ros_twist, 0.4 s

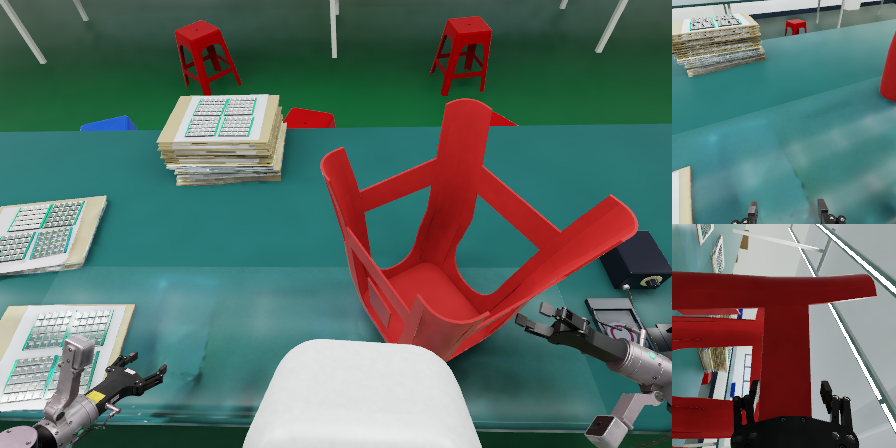R 285 -298 341, 39 90 19, -22 -11 97, 70. L 261 444 144, 77 -28 -57, -35 -94 -1, 71. Camera -2 8 941, 63 4 -78, 3 -100 -3

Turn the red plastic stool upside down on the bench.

right_twist: {linear: {x: -0.005, y: -0.016, z: -0.002}, angular: {x: 0.00, y: 0.00, z: 0.00}}
right_gripper: {position: 0.071}
left_twist: {linear: {x: 0.000, y: 0.000, z: 0.000}, angular: {x: 0.00, y: 0.00, z: 0.00}}
left_gripper: {position: 0.071}
